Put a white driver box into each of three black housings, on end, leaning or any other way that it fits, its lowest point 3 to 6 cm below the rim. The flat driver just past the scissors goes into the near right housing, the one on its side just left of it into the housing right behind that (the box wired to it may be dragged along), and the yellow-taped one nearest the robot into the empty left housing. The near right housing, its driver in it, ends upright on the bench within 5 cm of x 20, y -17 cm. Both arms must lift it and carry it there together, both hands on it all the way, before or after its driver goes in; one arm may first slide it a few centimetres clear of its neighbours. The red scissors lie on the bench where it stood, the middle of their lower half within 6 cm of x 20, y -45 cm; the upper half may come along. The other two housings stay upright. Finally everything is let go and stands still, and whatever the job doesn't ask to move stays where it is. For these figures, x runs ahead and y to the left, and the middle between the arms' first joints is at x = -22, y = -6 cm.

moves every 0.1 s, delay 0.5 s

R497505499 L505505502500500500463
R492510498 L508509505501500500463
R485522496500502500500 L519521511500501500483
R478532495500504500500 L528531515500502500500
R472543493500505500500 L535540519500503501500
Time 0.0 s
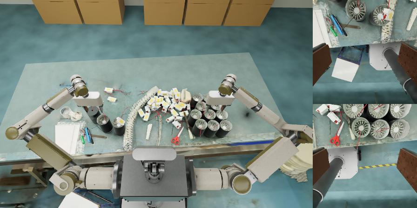C558 R591749388503600501600498497084 L403747386501600502600499498084

R468550492500505500500 L539545521500504501500
R467553490500506500500 L542546522500505500500
R467553489500507500500 L542546522500505500500
R467553489500508500500 L542546522500505501500
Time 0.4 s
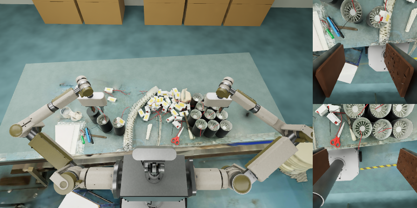C558 R588755387503600502600497494084 L409754390501600502600499497048

R466553489500508500500 L542547521500505501500
R466553489500508500500 L543547521499505500500
R466553489500509500500 L542546522499505500500
R466554489499508500500 L542546522500505500500
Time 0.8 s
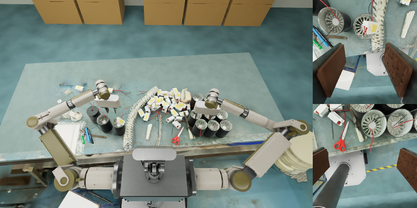C558 R576775385503600503599498483084 L426773399501600502600499491047

R467555488499508500500 L542547522500505501500
R469556488500508501500 L540549520500505501500
R470557488500507501500 L539551519500505500500
R473557488500507500500 L534553518500504500500
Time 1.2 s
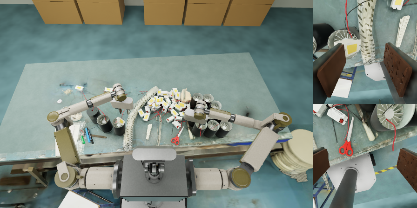C558 R563796382504600505595498469084 L444793408501600501599500485047

R474558487500507501500 L532555516500504500500
R479551488499505501500 L526551513
R483544489499503500500 L521546511500502500500
R488530493 L513531508
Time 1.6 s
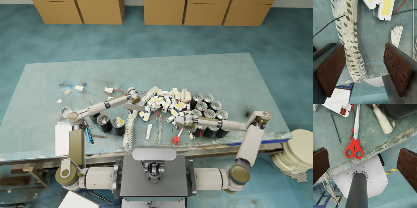C558 R551819380504600506590499457084 L462814417500600500597500477047

R491519493499501501500 L508519505
R495509496 L503507504
R496503497 L500500503
R497500498 L498497503
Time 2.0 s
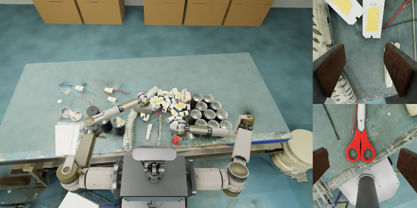C558 R543840377505600507586499449084 L474837423500600500596500473047

R497500498 L498497503
R497500498 L498497503
R497500498 L498497503
R498500499 L498498502
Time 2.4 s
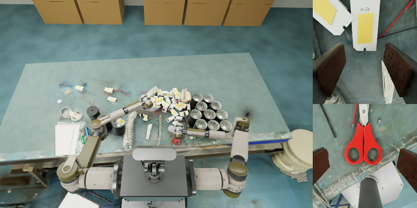C558 R541847376505600507585500447084 L478845424500600500596500472047

hold
hold
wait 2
R499507499 L501507502
R499515497 L502514503
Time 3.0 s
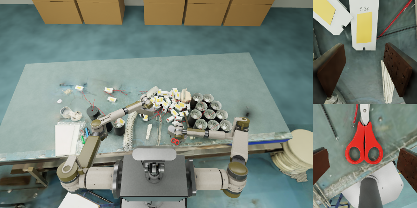C558 R540847376505600507585500447084 L478845424500600500596500472047

R499521495 L501518502
R499525495 L502519501
R499521496 L501516500
R500515498 L501513499
R500507499499500500494 L500508500499500501494
R500502499499500500494 L500502500499500501494
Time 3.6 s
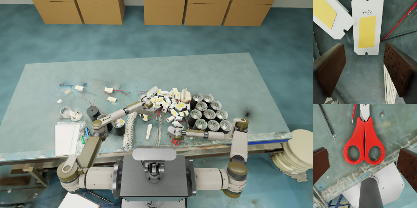C558 R540851375504600507585500447084 L477848426500600500596500472047

R500500500500500500488 L501500499500501500488
R500500500500500500488 L500500500500500500488
R500500500500500500488 L501500500500500500488
R500500500500500500488 L500500500500500500494
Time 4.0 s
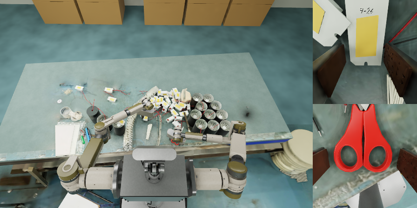C558 R539858374504600507585500447083 L478854426500600500596500472045

R500500500500500500488 L500500500500500500494
R500500500500500500494 L500500500500500500494
R500496500500500500494 L503497500500500500504
R500493500500500500494 L507494500
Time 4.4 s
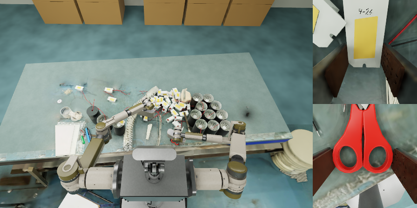C558 R539859374505600506585500447069 L478854426500600500596500472039

R500484500500500500504 L506480500
R501476500 L503468500
R503477497501510499500 L493457502501501499500
R505482494501520498500 L485452502502502498500
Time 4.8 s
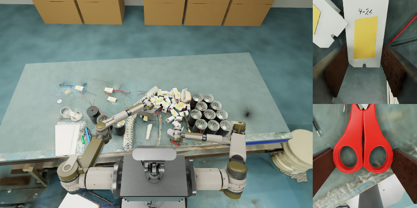C558 R539859374505600506585500447069 L478854426500600500596500471039

R505490492502527498500 L473448503504505496500
R505495492503533497500 L467445503505508495500
R506498491504535497500 L461445503506509495500
R506499492504535497500 L461446502507509494500
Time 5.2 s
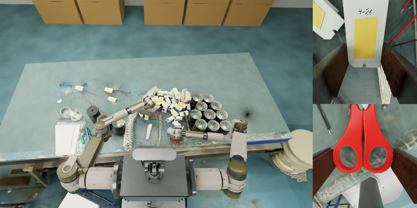C558 R539853374504600506585500447069 L480848425500600499596500471039

R512500492503528498500 L457450499507510493500
R517500492503521498500 L452453497508511493500
R530499497502511498500 L445464493509510493500
R539499501 L441473489510510493500
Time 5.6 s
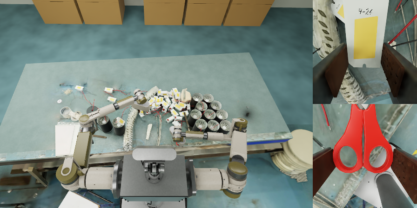C558 R542848371510599506556499417069 L471826425505600503593496464039

R547499505499501499500 L439486485509510494500
R549498507 L438495483509510494500
R548498508499500498500 L437504482509509495500
R547498507 L436510480509508495500
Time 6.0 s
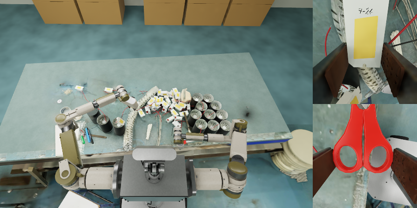C558 R548847367517598506515503401069 L452803424518597513584492446039

R538502505499498499500 L438518480509508495500
R532505503499496500500 L440525480508507496500
R524510502499490500500 L448527482506504497500
R521513501499486500500 L456526484505503498500
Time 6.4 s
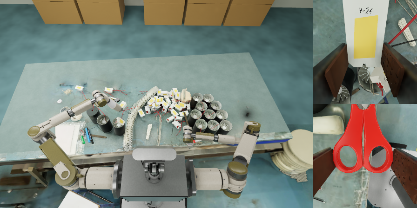C558 R567847369518598505514502401069 L428797419530592523573493431039

R513512499499490501500 L471519489503502499500
R509508498500495500500 L481512492
R504504499 L492505497
R502502499 L497502499
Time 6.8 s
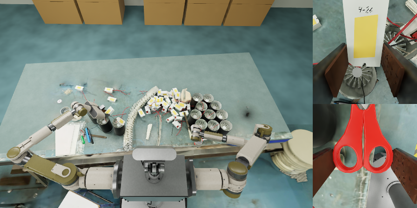C558 R580847371518598504518501402069 L406804412540587529563498422039

R500500500
hold
hold
hold
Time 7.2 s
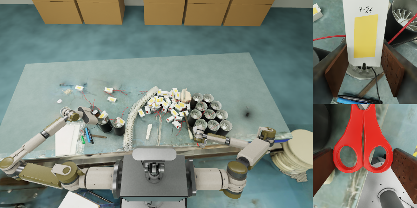C558 R586852370518598506533500406069 L393812408542585532560500420039

R501507499500501499500 L502505501499500500500
R503513499501502497500 L503511502498499501500
R501514498501502497500 L503516501
R499513498 L502519500
R499508499 L500517499
R500504500 L500513499
R500502500500500500514 L500507500
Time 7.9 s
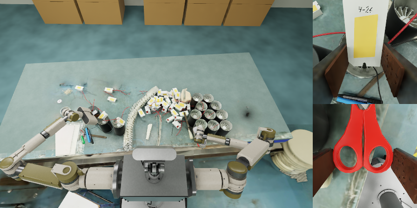C558 R587854370519598506532500405069 L393814408542585532561500421039

R500501500500500500508 L500504500
L500502500500500500514
L500501500500500500505
hold
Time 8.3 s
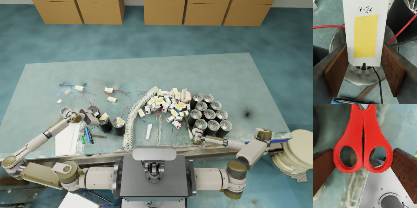C558 R587858370521598507531500405069 L393820408541585531561499421039

hold
hold
hold
R500495500 L499493499
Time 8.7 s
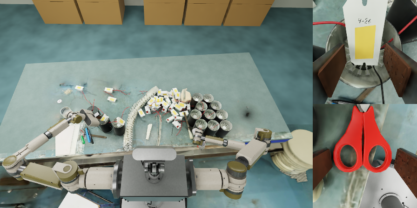C558 R587858370521598507531500405077 L393822408541586531561499421046

R500491500 L499486498
R496482502499497500500 L497472498
R492475503499494501500 L495460497
R480471509497484501500 L501457499
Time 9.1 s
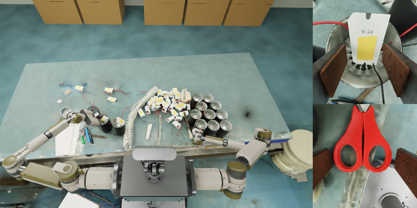C558 R587858370521598507531500405077 L393822408541586531562499421044

R472470513494474500500 L507459500
R467474522493467502494 L525472504500501500540
R467480529492462502494 L541485508499502501540
R471485532493461502488 L556493509498504502519
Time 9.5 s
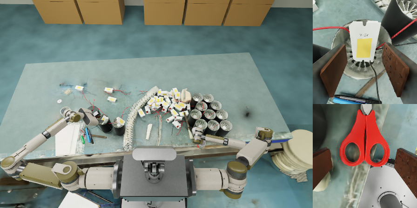C558 R586853370520598507534499406077 L393814407541586530561499421044

R473489532494461503488 L563495510497505503500
R476491531495461503488 L567498507497505503500
R476491530495461504488 L568500504498504502500
R476495531496461504493 L567504500499504500500
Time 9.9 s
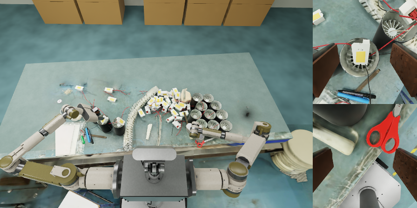C558 R575842377517598504570491429073 L399801407541586530561498421074

R475498532497462504500 L567506497501504498500
R474506532497463504500 L566508494501505497500
R474512533498463503500 L566511491501505496500
R478516526498472503500 L558511490501504496500
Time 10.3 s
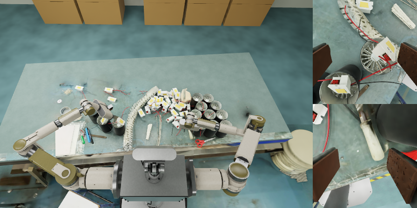C558 R564838390511599503598490483056 L425799410539589524557497418084

R482517520499480502500 L551510489501504497500
R489514513500488501500 L534507493501502498500
R492509507499494501500 L522504495
R497504503 L509502498
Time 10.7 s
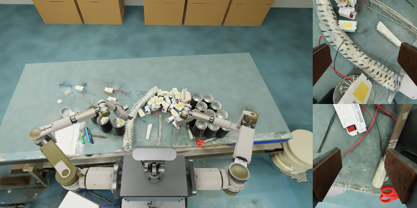C558 R555839404504600502591496541052 L452801409543587523553497415084

L503501499
hold
hold
R499506499
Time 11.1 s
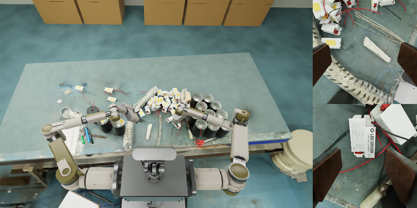C558 R548845411501600500577499564052 L470804405548585523549496413084

R499511497
R498516496500499500500
R498518497
R499517497
R500515499
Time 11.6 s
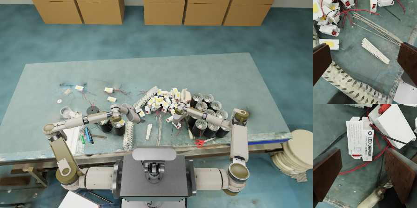C558 R548846412501600500576499565052 L472805405548585523549496413084

R500513500
R500511499
R500507499500499500494
R500502500500499500494
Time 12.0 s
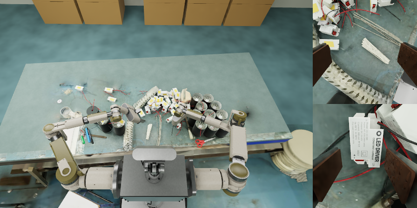C558 R547852410500600500576500565052 L472805405548585523549496413084

R500500500500500500488
R500500500501500500488
R500500500500500500488
R499500499500500500488
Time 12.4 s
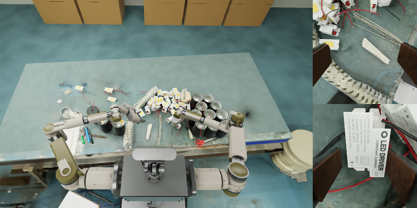C558 R547857410500600500576500566051 L472805405548585523549496413084

R500500500500500500488
R500501500500500500494
R500500500500500500494
R500500500500500500494
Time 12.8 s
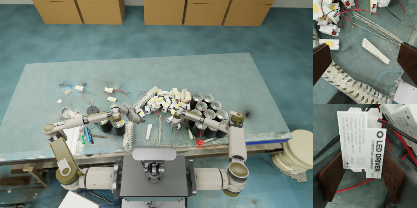C558 R547857410500600500575499566039 L472805405548585523549496413084

R502496497500500500504
R504492493
R503478495
R503465498
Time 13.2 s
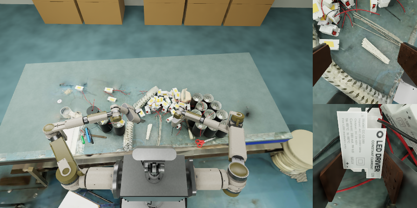C558 R547857410500600500575500566039 L472805405548585523549496413084

R504450500496511504500
R507442500491522509500
R509440503486531511500
R510441502481537512500
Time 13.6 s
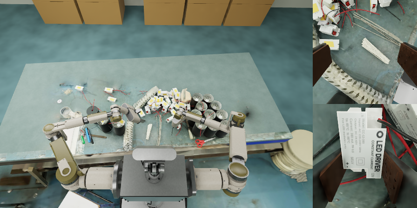C558 R547855409500600500575500566039 L472805405548585523549496413084

R512445501478537511500
R515450500476536509500
R524459496472535507500
R532466492470534505500
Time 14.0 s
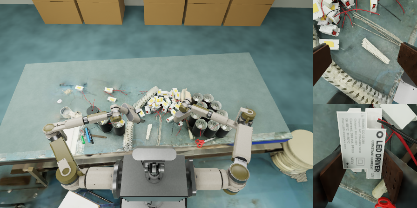C558 R549835407490599491587513547039 L472805405548585523549496413084

R541479487468531503500
R547488484466529502500
R547497484470524500500
R545503484474518499500
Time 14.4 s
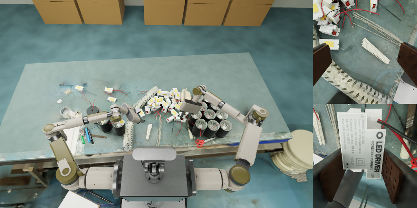C558 R554813405464588470593533486039 L472805405548585523549496413084

R532504488483511499500
R520503494491506500500
R509501497496502500500
R502501499
